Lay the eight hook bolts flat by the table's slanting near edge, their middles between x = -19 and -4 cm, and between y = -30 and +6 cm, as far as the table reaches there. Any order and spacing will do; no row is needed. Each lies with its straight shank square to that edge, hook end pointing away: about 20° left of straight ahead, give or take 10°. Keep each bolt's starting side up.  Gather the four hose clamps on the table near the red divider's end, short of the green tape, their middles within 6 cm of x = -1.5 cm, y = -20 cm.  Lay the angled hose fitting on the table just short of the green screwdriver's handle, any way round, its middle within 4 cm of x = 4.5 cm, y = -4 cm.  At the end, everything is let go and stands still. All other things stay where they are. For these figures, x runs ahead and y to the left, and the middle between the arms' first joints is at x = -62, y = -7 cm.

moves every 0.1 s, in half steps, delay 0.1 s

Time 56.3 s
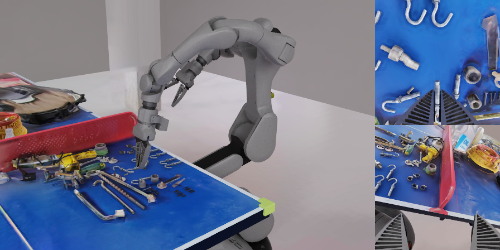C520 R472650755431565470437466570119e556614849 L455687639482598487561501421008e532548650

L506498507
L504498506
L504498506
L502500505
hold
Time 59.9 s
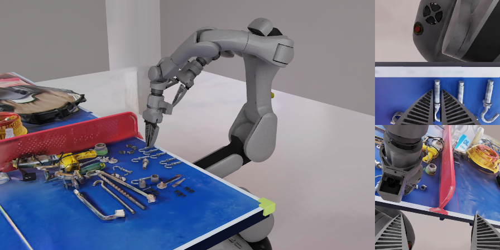C520 R472650755431565470437466570119e556614849 L457694710484598487566501425017e526558680

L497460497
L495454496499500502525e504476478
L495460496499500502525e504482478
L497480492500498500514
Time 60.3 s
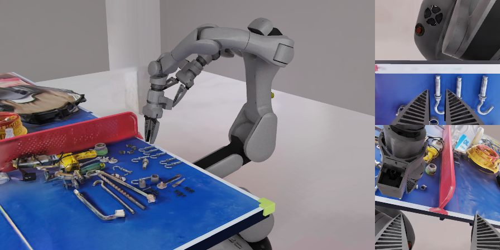C520 R472650755431565470437466570119e556614849 L457688710484598487566501425033e526556678

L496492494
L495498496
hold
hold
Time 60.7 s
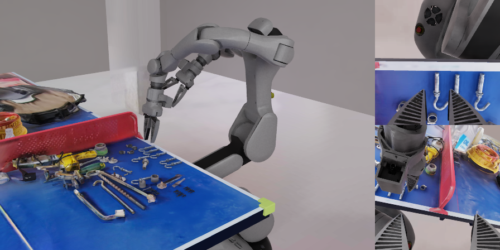C520 R472650755431565470437466570119e556614849 L457686709485598487566501425040e526555676

L499500491503496499500e499500491
L501502470509484493500e497504469
L504506444520466486500e496510437
L506510421531452480500e497518407
L507510402541440477500e505526384
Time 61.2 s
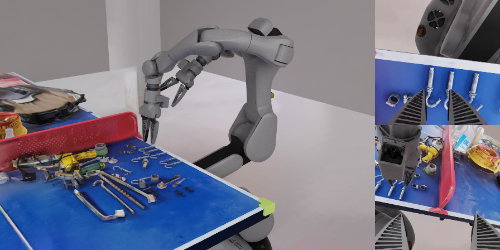C520 R472650755431565470437466570119e556614849 L458687701494600498580503440040e526557665

L506508389545434477500e515534371
L503504379548430480500e526540369
L501502379549430484500e539542374
L496500375543436488500e545542387
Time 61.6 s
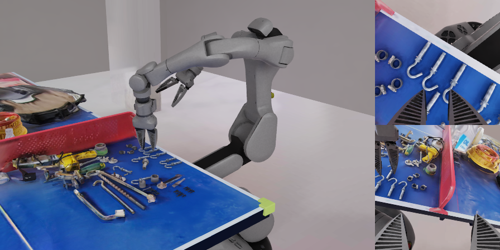C520 R472650755431565470437466570119e556614849 L459687679502595531599503484040e530563643

L495498383537444493500e546538406
L499498406529456496500e542530428
L503500437518472498500e530518456
L504504472507488498500e513508482
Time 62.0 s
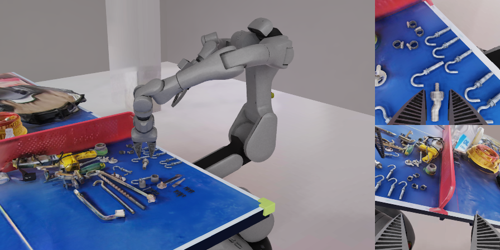C520 R472650755431565470437466570119e556614849 L458686662493587548599501513040e537569628

L503504493
L503504499
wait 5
L498524516
L497544531
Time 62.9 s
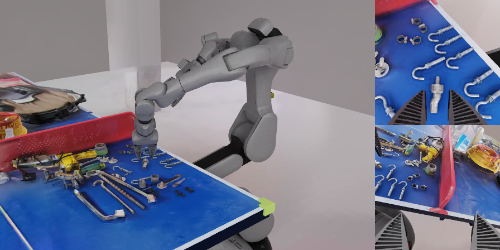C520 R472650755431565470437466570119e556614849 L459688661492587550599500516040e538571627

L498546533
L497530518
L498518506
L497510501
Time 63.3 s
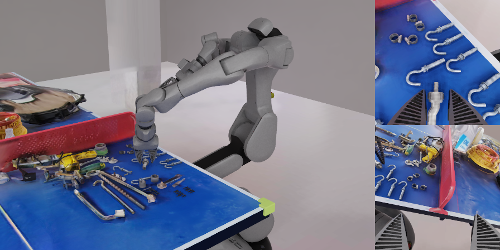C520 R472650755431565470437466570119e556614849 L459694665493586550599499516040e536574628

L497504501
L496502500499500502460
L496500500499500502460
L497500501499500502473
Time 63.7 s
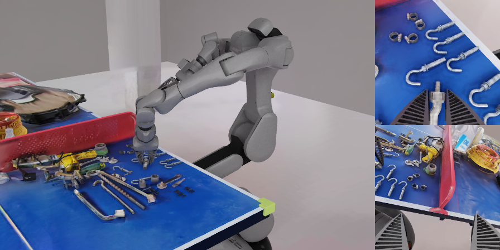C520 R472650755431565470437466570119e556614849 L459695665492586550599500516028e536574629

L499500502500500500473
L500500500500500500473
L498466499
L500432500
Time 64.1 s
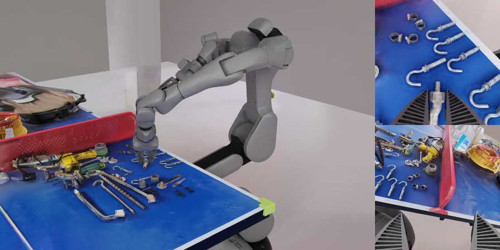C520 R472650755431565470437466570119e556614849 L459693665492586550599500516028e536573628

L497444497
L494476498
L498494499
hold
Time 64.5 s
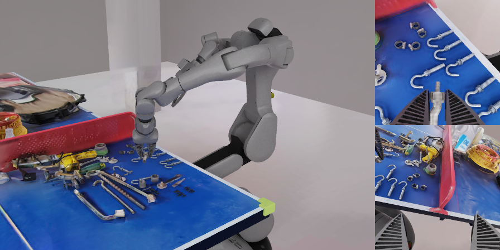C520 R472650755431565470437466570119e556614849 L458687665492586550599500516028e538569627

hold
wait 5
L480490503500486500490
L460480504500472500490
L449484504498466499490
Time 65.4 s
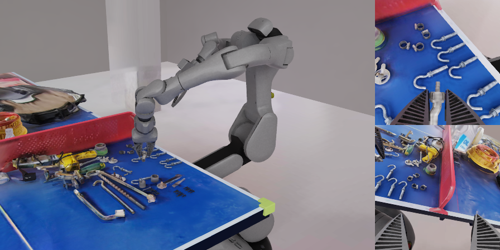C520 R472650755431565470437466570119e556614849 L455684666487586549597500526028e538567627

L448496502498466499490
L449502504497466501490
L451504505499466502490
L453506506500468500490
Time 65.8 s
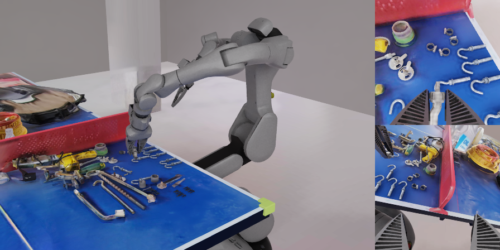C520 R472650755431565470437466570119e556614849 L445683666477586545589500546028e538565628

L453510506498468499490
L454528504498466499490
L454540504499466497490
L476552502499480497490
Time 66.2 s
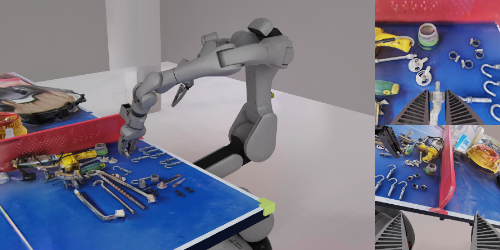C520 R472650755431565470437466570119e556614849 L435685667466586538575500566028e536566631

L495552502498494499490
L502540501500500500505
L497524501
L498514499500500500514
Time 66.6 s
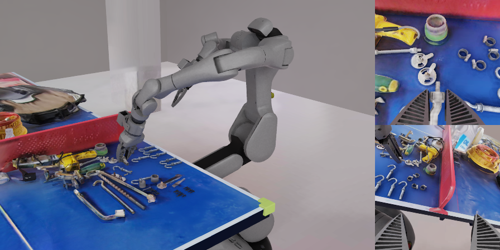C520 R472650755431565470437466570119e556614849 L433693668465586536571500571028e533571633

L500510500500500500509
L502486501500502500505
L502466501
L499458497497500501491
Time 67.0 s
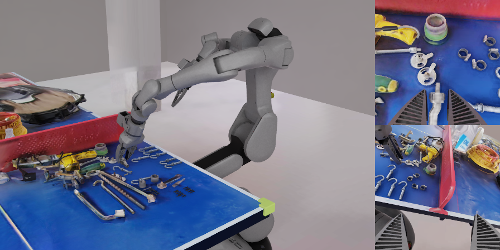C520 R472650755431565470437466570119e556614849 L433691668465586536571499570036e533571633

L499462497499500502492
L498476499
L499492497
hold
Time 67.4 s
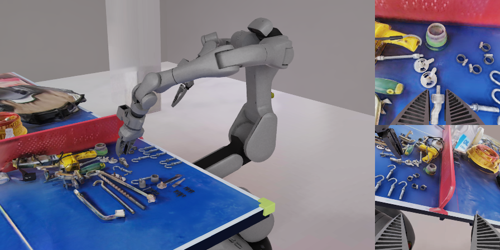C520 R472650755431565470437466570119e556614849 L433686668464586536571500570027e535567632

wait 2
L510506461494488493500e500488504
L533510384484468481500e501466509
L540504361480464480500e503460510
L516490418486480491500e502474505
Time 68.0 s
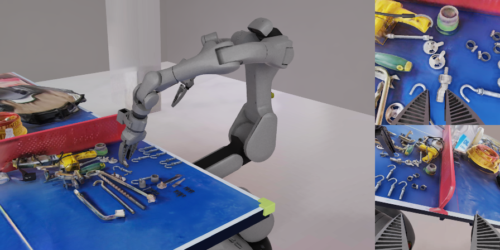C520 R472650755431565470437466570119e556614849 L438688655468591527561498579027e535564633

L500490478496496499500
L497498497
L499500497
hold
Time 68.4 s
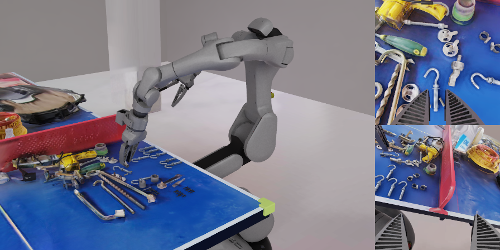C520 R472650755431565470437466570119e556614849 L440686649469593522557499582027e535562634

hold
L488528504
L479548511
L484548515
L493530512
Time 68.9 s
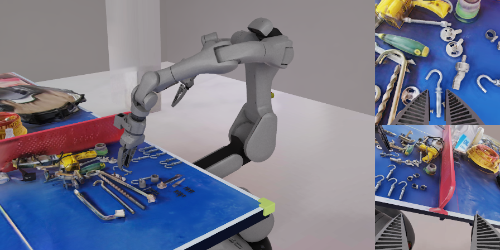C520 R472650755431565470437466570119e556614849 L437692649469593521557500582027e533565636

L497518507
L498510506
L499504504
L499502504500500500473
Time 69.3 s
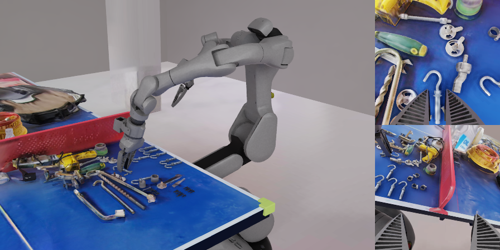C520 R472650755431565470437466570119e556614849 L436695650469593521557500582027e531568637

L499500504500500500473
L499500502500500500489
L498500499500500500489
L500500500500500500489
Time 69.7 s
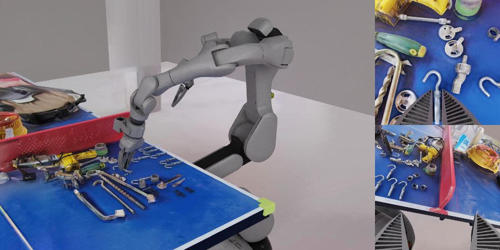C520 R472650755431565470437466570119e556614849 L436695650469593521557500582012e531568637

L502468501
L502434501
L498444499
L498474499
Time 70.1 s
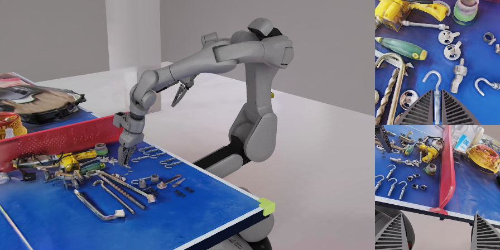C520 R472650755431565470437466570119e556614849 L436688650469593521557500582012e532565637

L502496501
hold
hold
hold
hold
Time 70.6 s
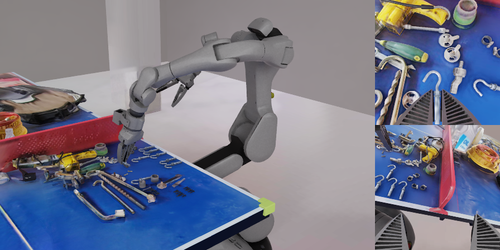C520 R472650755431565470437466570119e556614849 L436687650469593521557500582012e533563636

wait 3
L511490500500484500490
L521480501500470500490
L529486498498464499490
L529496496498464499490
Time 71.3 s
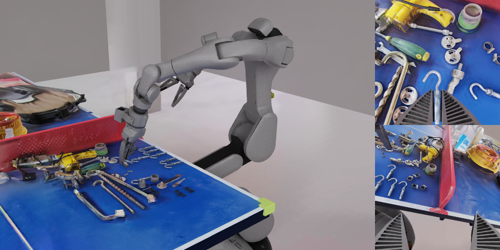C520 R472650755431565470437466570119e556614849 L439684652466593516542500591012e536560632

L531502497498464499490
L530504499500464500490
L532506499500464500490
L526504499500464500490
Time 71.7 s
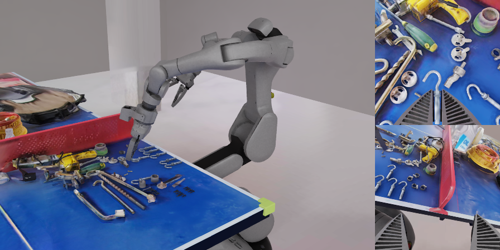C520 R472650755431565470437466570119e556614849 L445684652463593506517500599012e541560626

L523502500500464500490
L523502502499464502490
L523502502499464502490
L525502503499464502490
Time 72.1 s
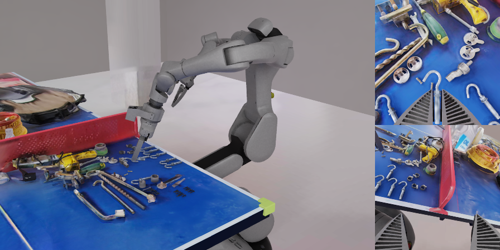C520 R472650755431565470437466570119e556614849 L449684652463593498494500600012e543561623

L523502502499464502490
L524502505500462500490
L524504505500462500490e489480517
L526506505500464500490e486474525
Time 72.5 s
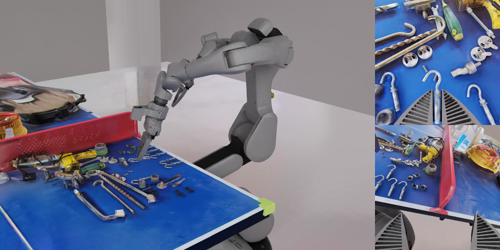C520 R472650755431565470437466570119e556614849 L455685653465593488469500595012e544562622

L516496502499464504490
L518500503499462504490
L526520504500462500490e478494530
L529532507500464500490e471496538
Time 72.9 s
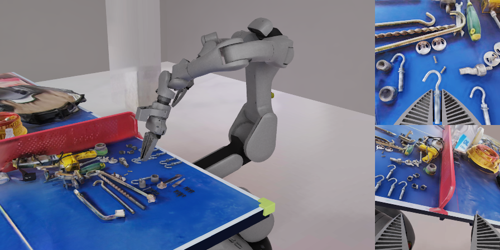C520 R472650755431565470437466570119e556614849 L460686654469593480445500583012e542560625

L509528504497480503490
L503536503497494501490
L504536500500498500505
L501524498
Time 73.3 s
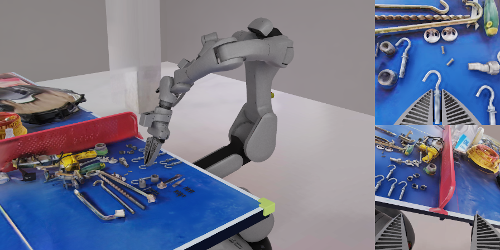C520 R472650755431565470437466570119e556614849 L462692655472593476435500576012e537561630

L499512497500500500514e492492514
L500506496498500499509e492488516
L493474497499500502505
L496458499
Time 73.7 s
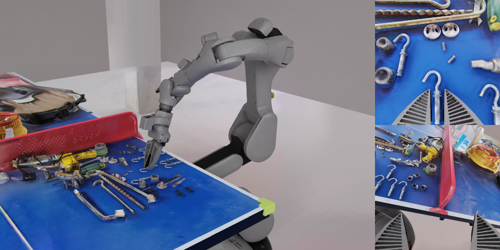C520 R472650755431565470437466570119e556614849 L462694655472593476435500576021e536560632

L501454498500500500507
L501460498498500499507
L501476498498500499505
L502492501
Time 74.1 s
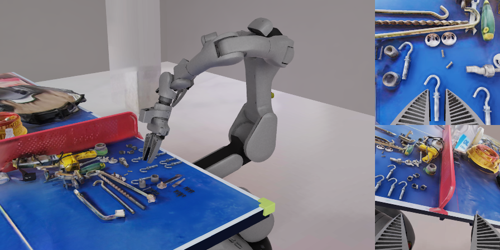C520 R472650755431565470437466570119e556614849 L462687655471593476435500576026e538556631

L504500501
hold
hold
hold
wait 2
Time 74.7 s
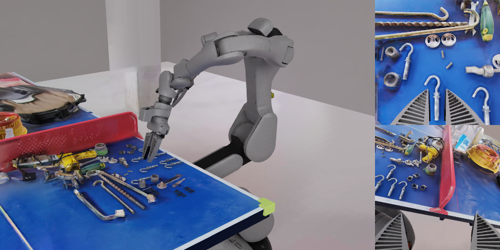C520 R472650755431565470437466570119e556614849 L462686655472593475435500576027e539555631

hold
L499500485499502504500e506494496
L500502449493506508500e515482489
L498498409488510515500e529468481
L502492398489514517500e538458478
L510486412492512516500e541458477
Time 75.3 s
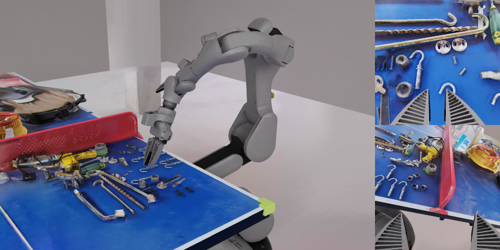C520 R472650755431565470437466570119e556614849 L465689640464589472441502581027e542552629

L506482445496508511500e530470484
L498486478499504508500e515484493
L492490493
L493494497
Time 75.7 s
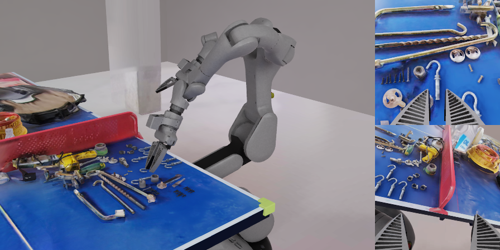C520 R472650755431565470437466570119e556614849 L466687634459587472444500583027e546547626

L493496497
L494498498
L494498498
L497498497
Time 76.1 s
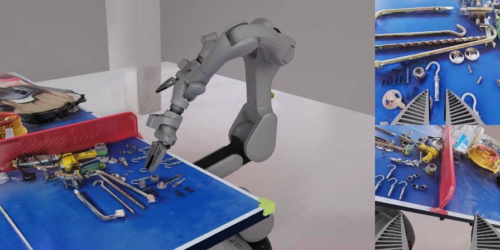C520 R472650755431565470437466570119e556614849 L466687634459587472444500583027e546547626

hold
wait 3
L485524490500500500495
L474544484500500500495
L480550484
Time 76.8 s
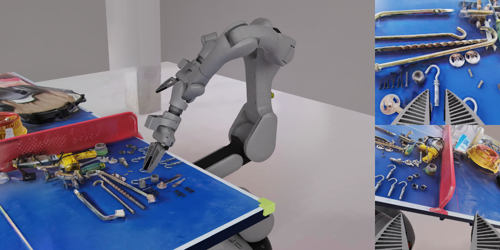C520 R472650755431565470437466570119e556614849 L462690631457586471443499582021e545549627

L493536495
L499522502
L500512504
L501508503
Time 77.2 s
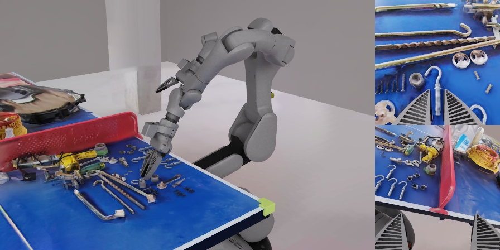C520 R472650755431565470437466570119e556614849 L461694630458586471444500583021e543553627

L500504504501500498479e503510493
L501504503501500498479e503508493
L506506500501500498494
L506506500501500498494
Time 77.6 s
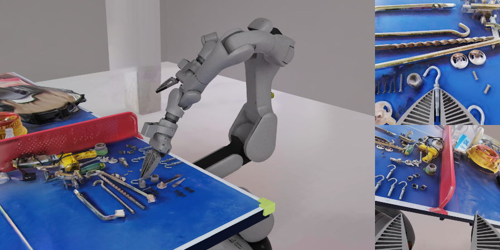C520 R472650755431565470437466570119e556614849 L460694631458586472444499583007e543553626

L504504500501500498494
L504470500
L504436500
L500448500
L497476501
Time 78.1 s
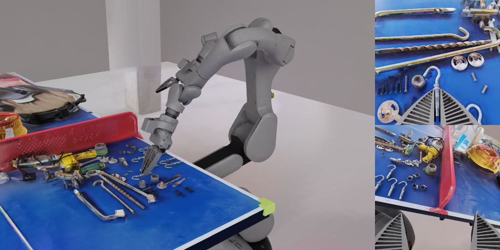C520 R472650755431565470437466570119e556614849 L461688630458587472444500583007e545550626

L503498503
L505500504
L505500504
hold
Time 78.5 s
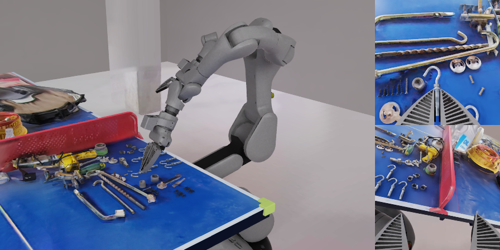C520 R472650755431565470437466570119e556614849 L461687630458586472444500583007e546549626

hold
hold
hold
L498492529500498500494
L495484558500494500494
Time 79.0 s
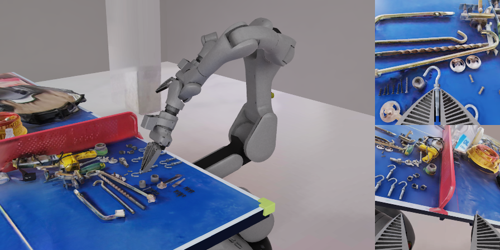C520 R472650755431565470437466570119e556614849 L461686631459587472443500582007e546549626

L493486557
L498498557498494499494
L497502565498492499494
L497504559
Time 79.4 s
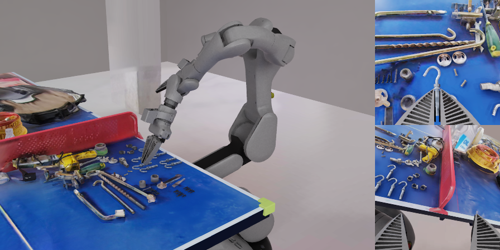C520 R472650755431565470437466570119e556614849 L460683643460587470440500580007e542548631

L498506557500496500494
L497506565499492502494
L494506555499494502494
L495520554500494500494
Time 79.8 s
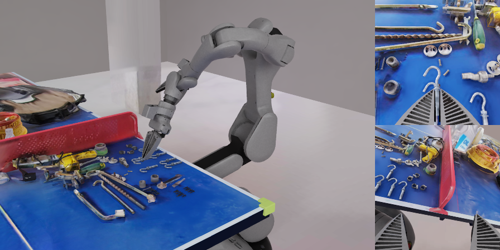C520 R472650755431565470437466570119e556614849 L460684657461587468437500577007e535552640

L493528557500494500494
L495532558500494500494
L499538532
L498542510
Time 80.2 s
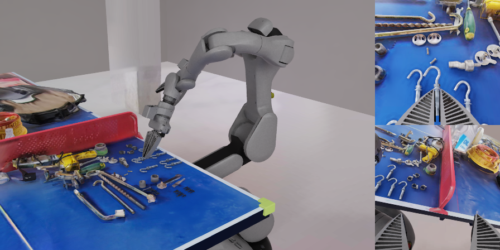C520 R472650755431565470437466570119e556614849 L459689666463587467434500575007e530556646

L498534499499500502505
L496520499
L494510498499500502514
L494504498499500502509e498512493
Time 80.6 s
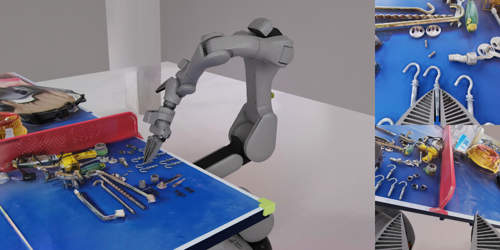C520 R472650755431565470437466570119e556614849 L459694667463587467434500575010e529559647

L494472498499500502505e507488488
L499442497
L516414485500500500536
L537400469500500500536
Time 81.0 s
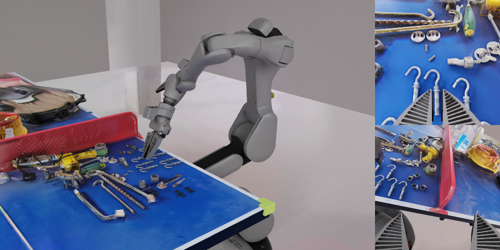C520 R472650755431565470437466570119e556614849 L461685666463587467434501575030e532554644

L547394462501498503521
L546390464
L525430473
L502470488
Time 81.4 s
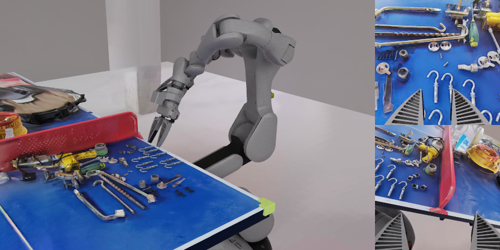C520 R472650755431565470437466570119e556614849 L469669661463587467434500575050e541541638

L500498496
hold
hold
hold
hold
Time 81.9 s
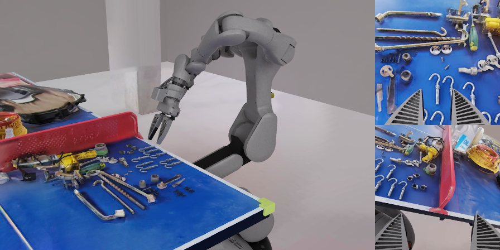C520 R472650755431565470437466570119e556614849 L469667660462587467434499575050e543539637

hold
hold
hold
hold
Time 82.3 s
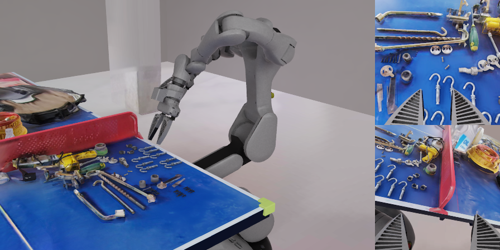C520 R472650755431565470437466570119e556614849 L469667660462587467434500575050e543539637

hold
hold
hold
hold
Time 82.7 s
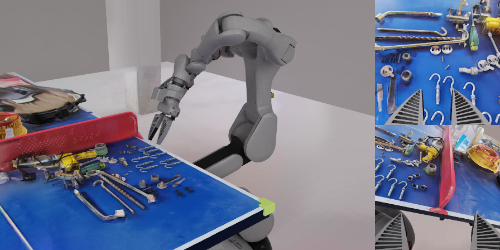C520 R472650755431565470437466570119e556614849 L469667660462587467434500575050e543539637

done
